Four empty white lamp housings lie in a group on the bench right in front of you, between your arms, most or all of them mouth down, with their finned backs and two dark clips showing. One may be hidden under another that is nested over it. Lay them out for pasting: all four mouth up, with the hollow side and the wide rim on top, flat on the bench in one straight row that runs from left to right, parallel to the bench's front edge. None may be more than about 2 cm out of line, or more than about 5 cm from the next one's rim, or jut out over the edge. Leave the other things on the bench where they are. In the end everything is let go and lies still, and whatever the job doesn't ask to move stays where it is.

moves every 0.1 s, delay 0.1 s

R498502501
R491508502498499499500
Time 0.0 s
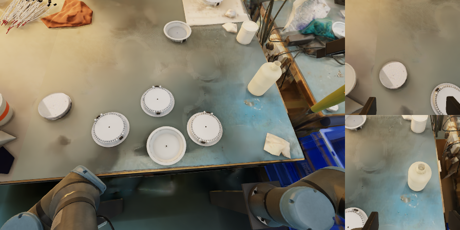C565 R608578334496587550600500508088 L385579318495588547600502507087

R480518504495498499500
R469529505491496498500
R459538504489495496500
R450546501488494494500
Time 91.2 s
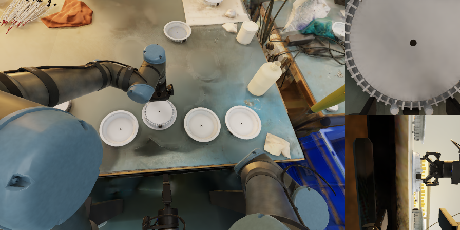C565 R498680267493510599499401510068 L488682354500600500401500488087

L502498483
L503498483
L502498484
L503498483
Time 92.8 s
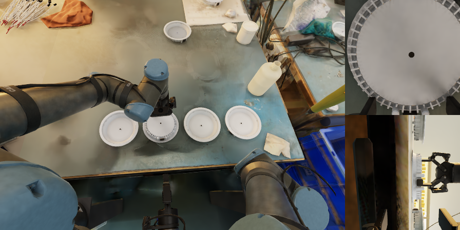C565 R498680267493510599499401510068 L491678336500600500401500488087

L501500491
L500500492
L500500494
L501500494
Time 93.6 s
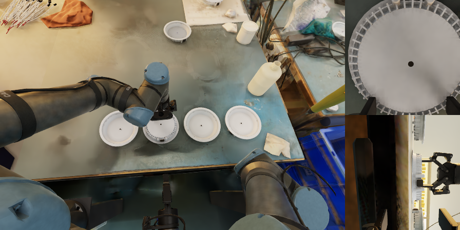C565 R498680267493510599499401510068 L491678332500600500401500488087

L499491501
L500492502
L500497502
hold
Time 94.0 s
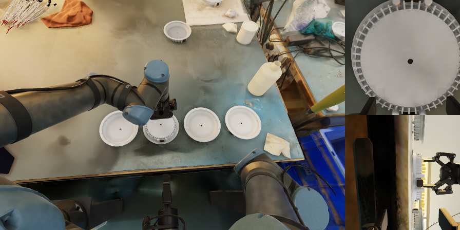C565 R498680267493510599499401510068 L491675332500600500401500488087

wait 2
L499504504
L499508508
L499510512
L499510512
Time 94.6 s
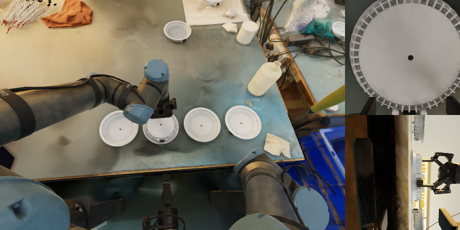C565 R498680267493510599499401510068 L491677334500600500401500488087

L499510512
L499511512
L499510512
L499510512
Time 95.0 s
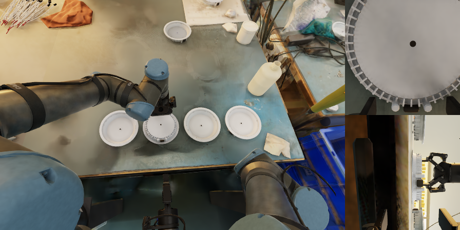C565 R498680267493510599499401510068 L491680339500600500401500488087

L499510512
L499506506
L500500500
L501496492
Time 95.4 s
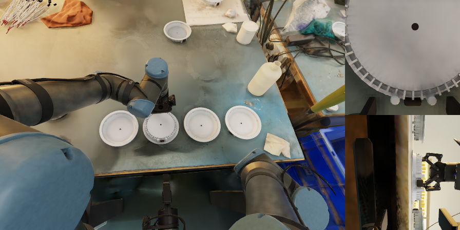C565 R498680267493510599499401510068 L490683342500600500401500488087

L502496487
L502496483
L502496484
L502496484
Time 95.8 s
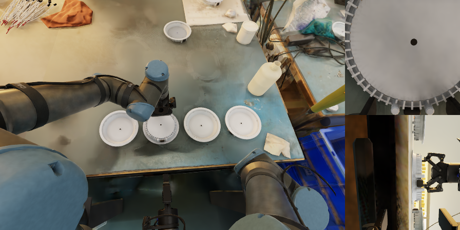C565 R498680267493510599499401510068 L491682338500600500401500488087

L502497484
L502496483
L502496484
L502496485
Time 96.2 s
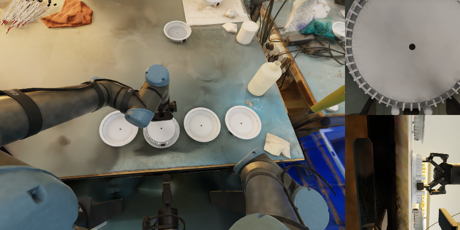C565 R498680267493510599499401510068 L491680332500600500401500488087

L501498490
L501498490
L501498490
L502498489
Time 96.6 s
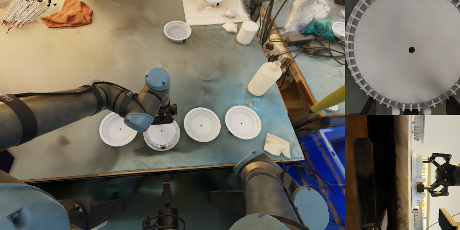C565 R498680267493510599499401510068 L492679328500600500401500488087

L501498490
L501498490
L501498491
L501498492
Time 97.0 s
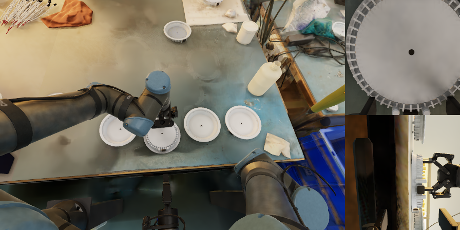C565 R498680267493510599499401510068 L492679325500600500401500488087

L501499492
L501499492
L501499493
L500499494
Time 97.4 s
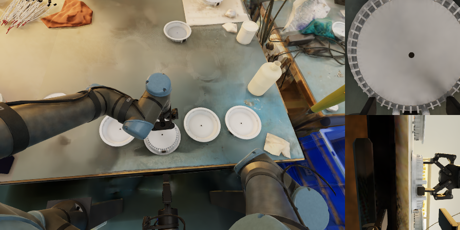C565 R498680267493510599499401510068 L493678322500600500401500488087

L500499495
L500499495
L501499495
L500495498
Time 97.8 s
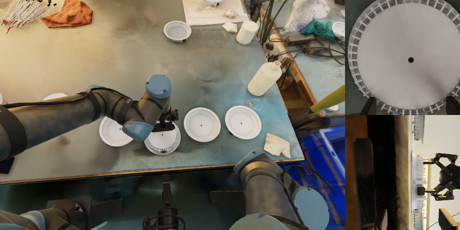C565 R498680267493510599499401510068 L493678321500600500401500488087

L500490502
L499491503
L500495502
hold
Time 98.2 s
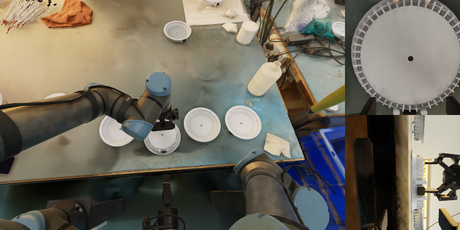C565 R498680267493510599499401510068 L493675321500600500401500488087

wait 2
L500504504500501500500
L500507508
L499510511
L499510511
L499512511500501500500
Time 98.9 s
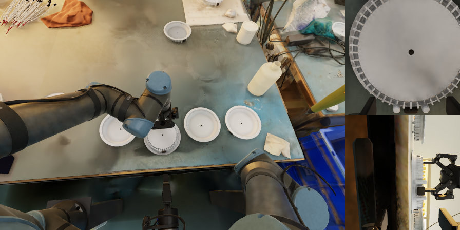C565 R498680267493510599499401510068 L493677324500600500401500489087

L500512512
L499511511
L499510510
L499510510
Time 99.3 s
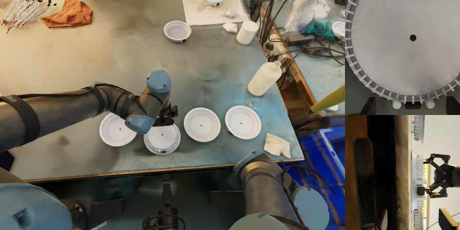C565 R498680267493510599499401510068 L492681328500600500401500490087

L500505505
L500500500
L501497492
L502497487
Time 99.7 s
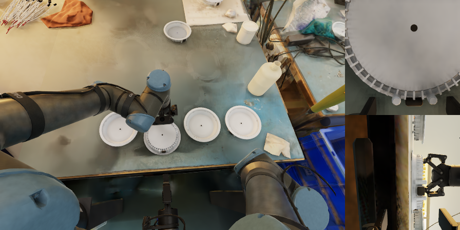C565 R498680267493510599499401510068 L492683329500600500401500490087

L502497484
L501497484
L501497484
L502497485
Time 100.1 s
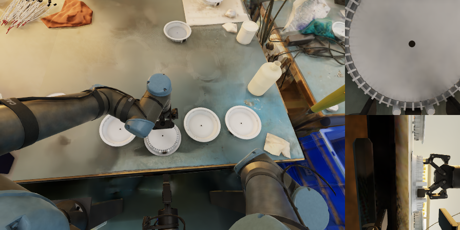C565 R498680267493510599499401510068 L493681324500600500401500490087

L502497485
L502497484
L501497484
L501497485
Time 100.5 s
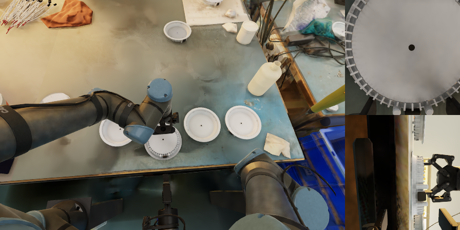C565 R498680267493510599499401510068 L494680319500600500401500490087

L501498490
L501498490
L501498490
L501498489
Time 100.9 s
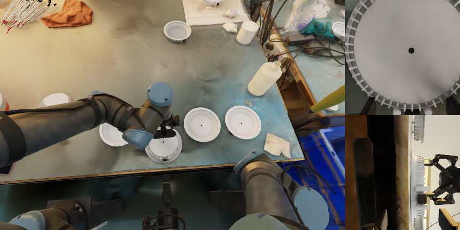C565 R498680267493510599499401510068 L494679315500600500401500490087

L501499490
L500499490
L500499491
L500499492
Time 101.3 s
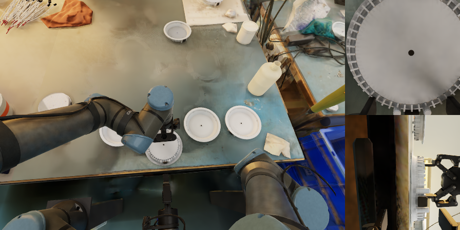C565 R498680267493510599499401510068 L494678312500600500401500490087

L501499493
L500500493
L500500493
L500500494
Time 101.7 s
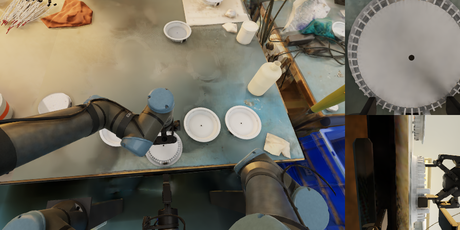C565 R498680267493510599499401510068 L494678309500600500401500490087

L501499494
L500499495
L500499496
L499495499
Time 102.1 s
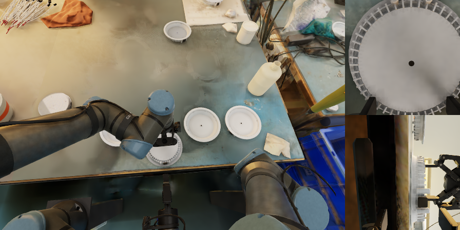C565 R498680267493510599499401510068 L495677308500600500401500490087

L499491502
L500492503
L500496502
hold
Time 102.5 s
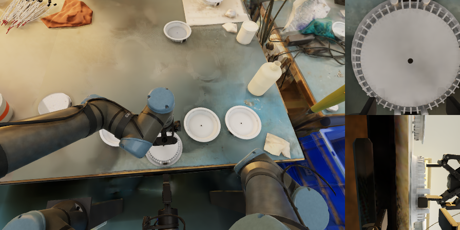C565 R498680267493510599499401510068 L495675308500600500401500490087

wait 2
L500504504
L500508509500501500500
L499511512
L499510512
L499510512500501500500
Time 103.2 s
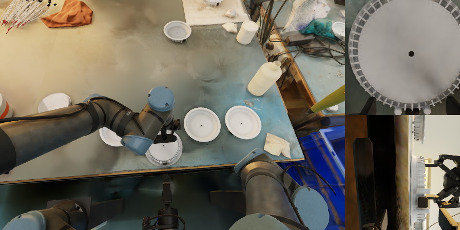C565 R498680267493510599499401510068 L494678311500600500400500491087

L500511513
L500511512
L500511511
L500510511
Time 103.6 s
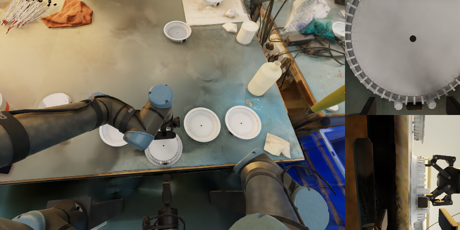C565 R498680267493510599499401510068 L494681315500600500400500492087

L500505506
L500500500
L500497492
L501497487
